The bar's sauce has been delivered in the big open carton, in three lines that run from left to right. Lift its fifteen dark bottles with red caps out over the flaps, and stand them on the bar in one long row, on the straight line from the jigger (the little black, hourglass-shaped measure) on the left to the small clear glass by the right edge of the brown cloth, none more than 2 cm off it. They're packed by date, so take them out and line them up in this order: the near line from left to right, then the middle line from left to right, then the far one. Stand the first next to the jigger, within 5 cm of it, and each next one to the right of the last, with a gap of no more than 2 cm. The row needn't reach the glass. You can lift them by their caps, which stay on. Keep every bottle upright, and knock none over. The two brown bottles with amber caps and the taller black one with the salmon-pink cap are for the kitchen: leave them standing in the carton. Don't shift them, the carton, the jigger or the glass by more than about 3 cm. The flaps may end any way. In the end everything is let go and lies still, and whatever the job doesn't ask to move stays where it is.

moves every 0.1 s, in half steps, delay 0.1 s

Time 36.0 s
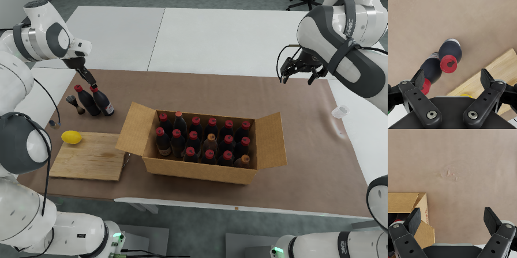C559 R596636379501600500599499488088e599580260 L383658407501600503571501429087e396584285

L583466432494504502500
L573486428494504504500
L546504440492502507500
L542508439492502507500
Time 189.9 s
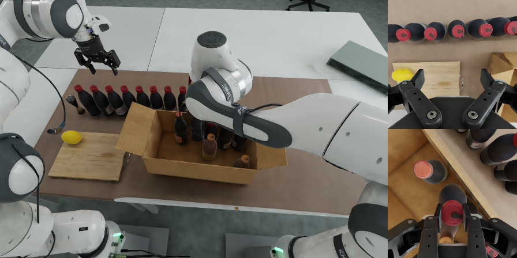C559 R501648360490599512571499570031e586582261 L410637395500600500600500490087e400582277

R490334505
R486338507
R485340513500502504490
R479342520
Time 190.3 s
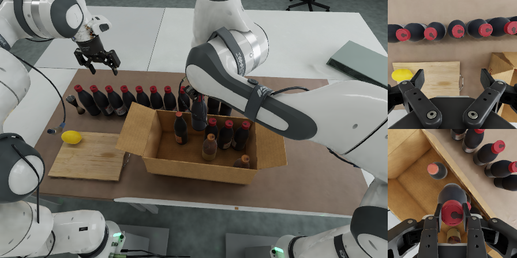C559 R504623358490599512572499569031e585582261 L410637395500600500600500490087e400582277

R495364535
R510384547500502506490
R530426558
R549458563
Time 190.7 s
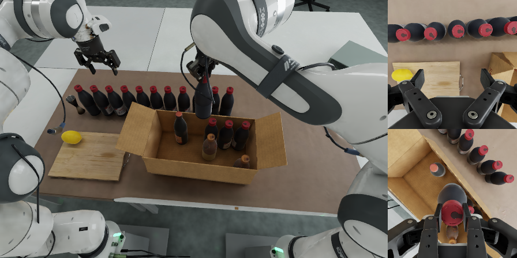C559 R508604360490599513574499567031e584584266 L410637395500600500600500490087e400582277

R563478563
R546490547500496504490
R545498539498494504490
R547506535498494506490
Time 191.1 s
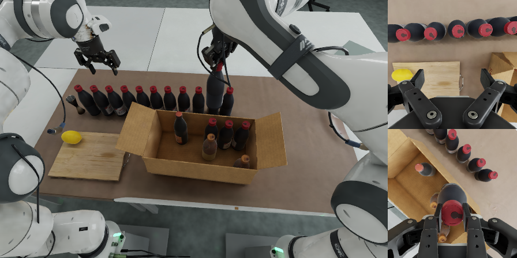C559 R519602367492599513576498565031e584585269 L410637395500600500600500490087e400582277

R559512538498492506490
R546512531499492508490
R548520526501494510490
R550524524501494510490
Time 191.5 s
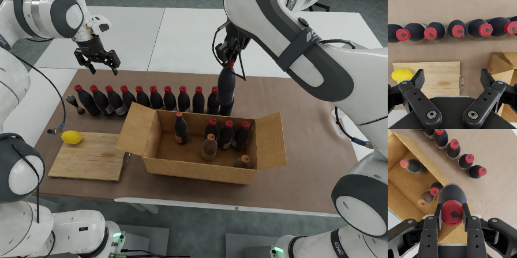C559 R529605373493599512576497565031e587584270 L410637395500600500600500490087e400582277

R558530526503494510490
R545524517501494510490
R546528519503494512490
R546534523503494512490
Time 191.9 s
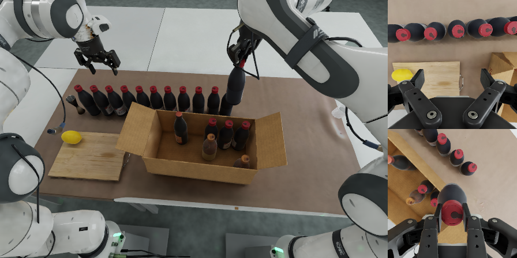C559 R539609377494599512577497564031e590583268 L410637395500600500600500490087e400582277

R552540528503494512490
R540532521503494510490
R540536521503494510490
R538540525503494512490
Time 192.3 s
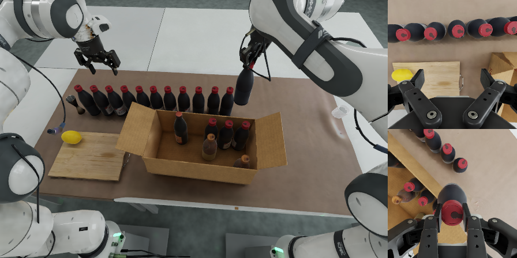C559 R548615381494599512577497564031e592583266 L410637395500600500600500490087e400582277

R544546529503494512490
R532536524503494512490
R532540526503496512490
R530544528505496512490
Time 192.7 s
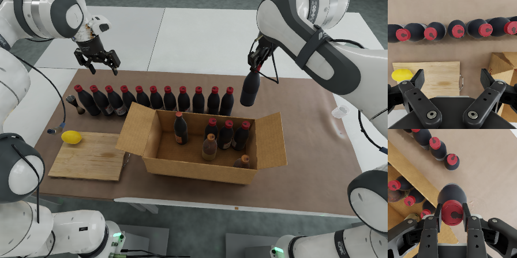C559 R556622386494599511577498563031e594582266 L410637395500600500600500490087e400582277

R535554533505496512490
R524542526505494512490
R522548530505494512490
R519554535505494512490
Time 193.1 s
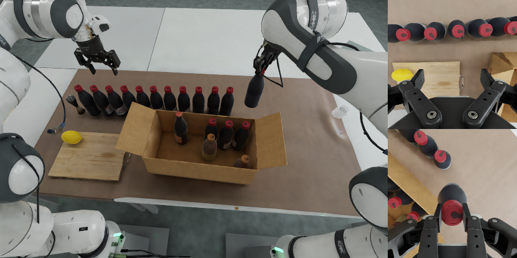C559 R563630390494599511578498563031e595582267 L410637395500600500600500490087e400582277

R519564543505496512490
R511552537503496510490
R503558542503496510490
R496566548505494512490
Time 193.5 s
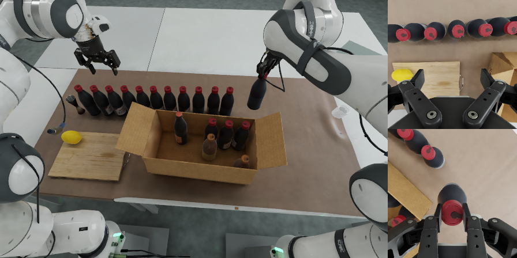C559 R568639393494599511578498562031e595583268 L410637395500600500600500490087e400582277

R494576555505494512490
R493562547505494512490
R483566543503496510490
R469568542503496510490
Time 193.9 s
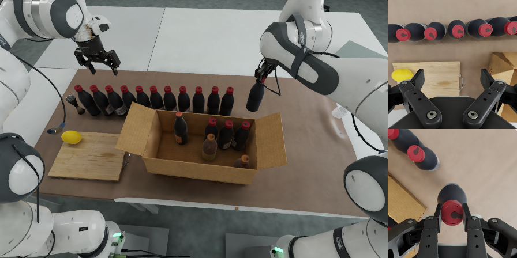C559 R570650398494599511578498563031e595584272 L410637395500600500600500490087e400582277

R461572541505496510490
R461556535505496510490
R456552525505496510490
R455542519505498510490
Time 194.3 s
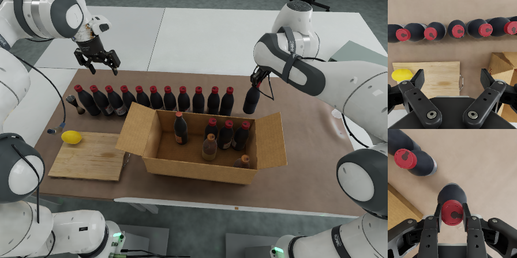C559 R567660402493599511577498563031e595586276 L410637395500600500600500490087e400582277

R455536515505498510490
R457532513505500510490
R461528511505500510490
R465524513505500508490
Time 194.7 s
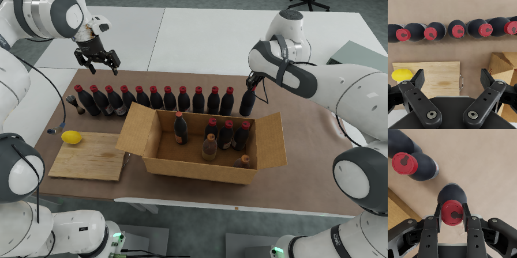C559 R564665402492599512577498564031e594587277 L410637395500600500600500490087e400582277

R467520513505500508490
R467518513503500508490
R469518512505502508490
R469518514505502508490
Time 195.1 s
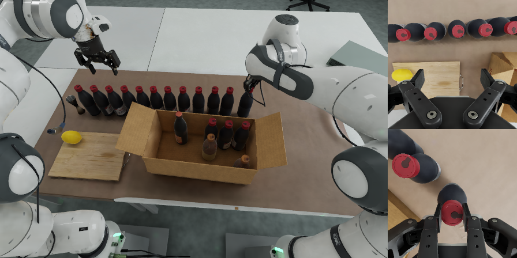C559 R562668402492599511577499564031e594587278 L410637395500600500600500490087e400582277

R471516514505502508490
R475510514505500508490
R477506514505500508490
R479502514505500508490
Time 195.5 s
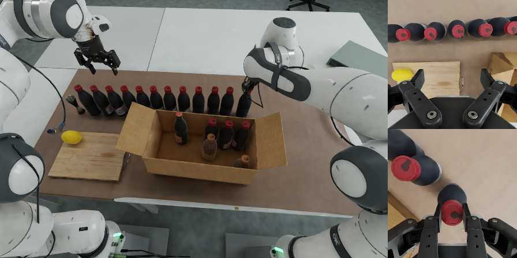C559 R561670402492599512577499564031e593588278 L410637395500600500600500490087e400582277

R479500514505500508490
R479500512505500508490
R481502509503500508490
R484502505
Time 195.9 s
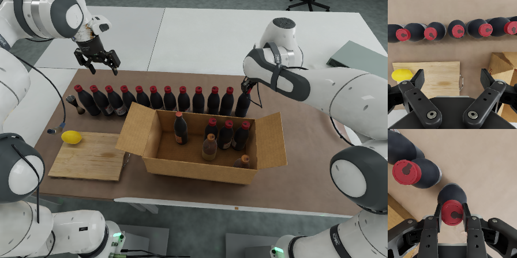C559 R560670403490599513577499564031e593588279 L410637395500600500600500490087e400582277

R492502503
hold
hold
hold
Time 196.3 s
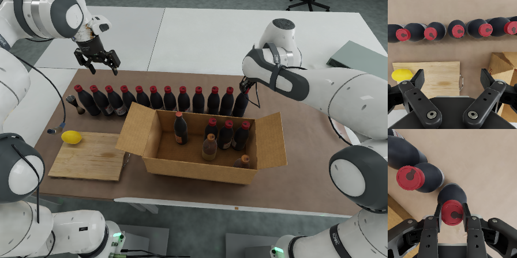C559 R559670403489598513577500563031e593588279 L410637395500600500600500490087e400582277

hold
hold
R502498502500498500540
R502496502500498500540
R502486502500500500540
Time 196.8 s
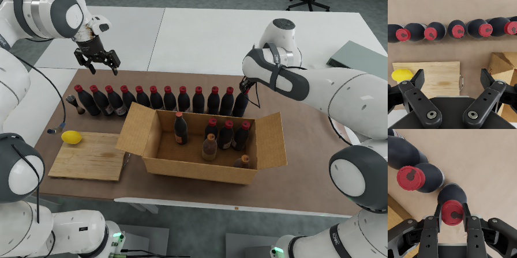C559 R559670404489598514577500564042e593588279 L410637395500600500600500490087e400582277

R502478500500500500540
R497458488498500498533
R490436475496500498520
R466424442492502497507
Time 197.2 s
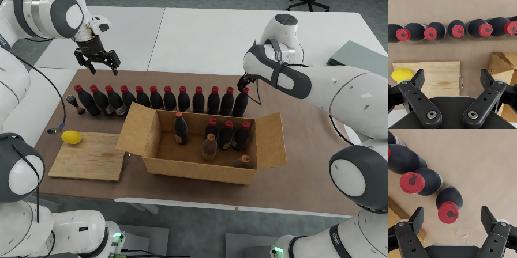C559 R558664405488598516577499564088e593587278 L410637395500600500600500490087e400582277

R441418414490504495500
R431438403487506493500
R431460403489508491500
R441478408489508489500
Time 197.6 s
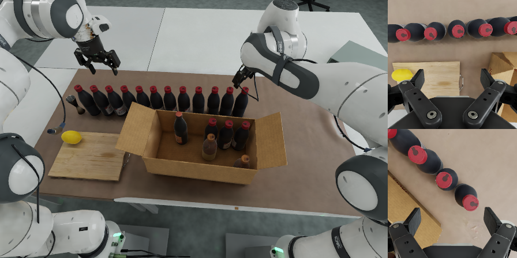C559 R547651395487598512576502564088e592585273 L410637395500600500600500490087e400582277

R467496430491508489500
R473506430491510487500
R472512426491510485500
R464512417491510483500
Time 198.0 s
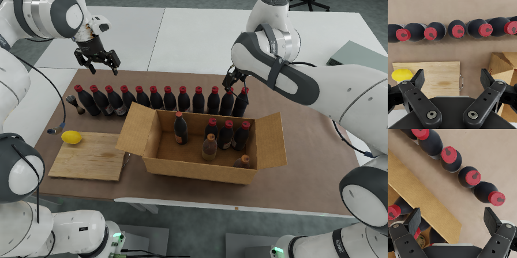C559 R538648386487599508577505563088e591584269 L410637395500600500600500490087e400582277

R474510428493510483500
R474514426495510482500
R476520424495510480500
R472526418495510480500
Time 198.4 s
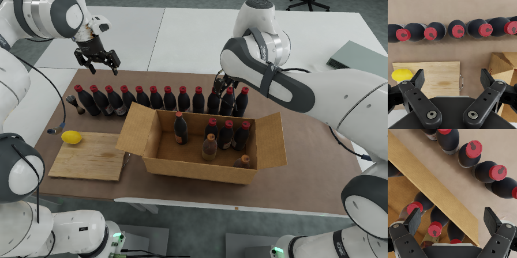C559 R529648377490599504579506561088e589583267 L410637395500600500600500490087e400582277

R481524429495508482500
R481534431497508482500
R483544433497508482500
R481552429497510482500
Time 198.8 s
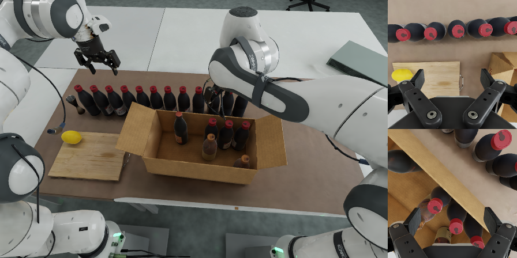C559 R521651368492600501580506560088e588582264 L410637395500600500600500490087e400582277

R492544442499508482500
R501552458501506484500
R512556473503506486500
R517562481505506488500
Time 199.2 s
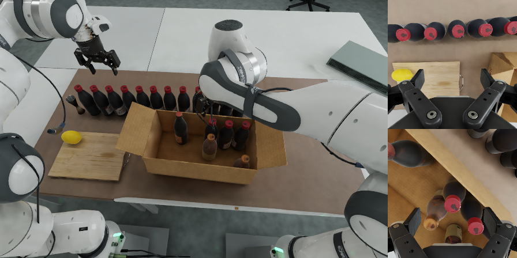C559 R516657361494600497580506559088e587582264 L410637395500600500600500490087e400582277

R517560483505506488500
R517552485505506488500
R517544489505506488500
R519538493507504487500
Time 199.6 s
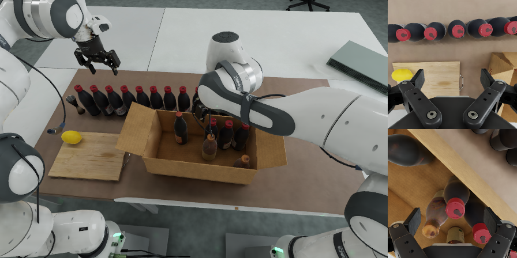C559 R515664359495600497581506558088e587582263 L410637395500600500600500490087e400582277

R520534495507504487500
R520534495507504487500
R517534493505504488500
R518534495505504490500
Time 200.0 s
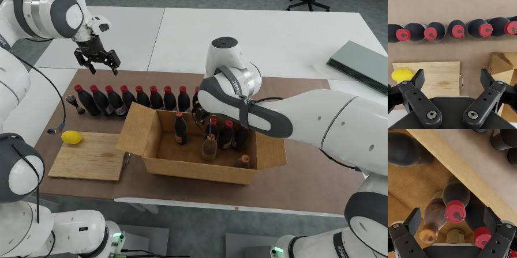C559 R516667359495600498581505558088e587582263 L410637395500600500600500490087e400582277

R518528495505504490500
R518522495505504490500
R518518495505504490500
R516516497505504490500
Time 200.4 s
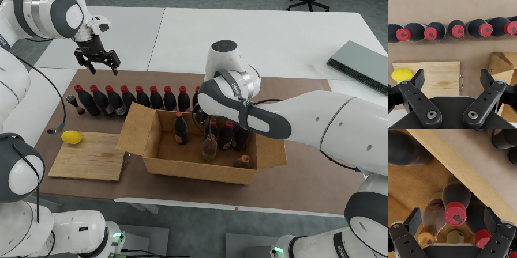C559 R516668359495600498581505558088e587582263 L410637395500600500600500490087e400582277

R516516497505504490500
R518516495505504490500
R514514495503502490500
R510508495504502494500
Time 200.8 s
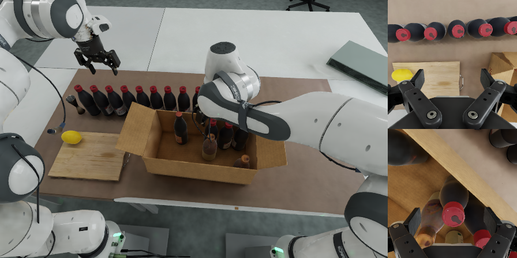C559 R517670359498600499582502557088e587582263 L410637395500600500600500490087e400582277

R508500497
R506496500
R506496500
R504496500
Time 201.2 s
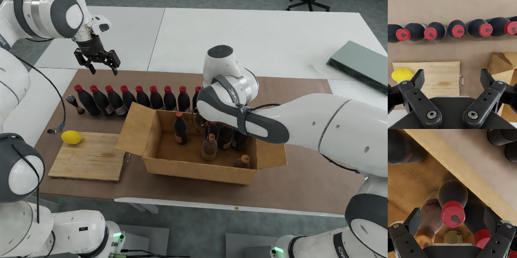C559 R517670359500600500582500557088e587582263 L410637395500600500600500490087e400582277

hold
hold
hold
hold
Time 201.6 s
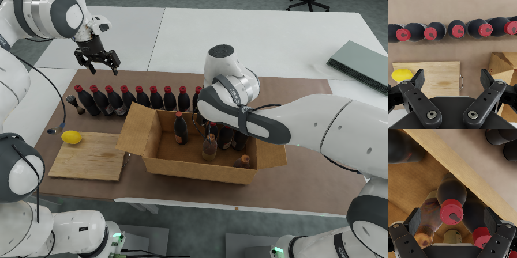C559 R518670358500600500582500557088e587582262 L410637395500600500600500490087e400582277

hold
R500500502498500500460
R500500502500500500460
R500500502500500500460
R498500500498500500460
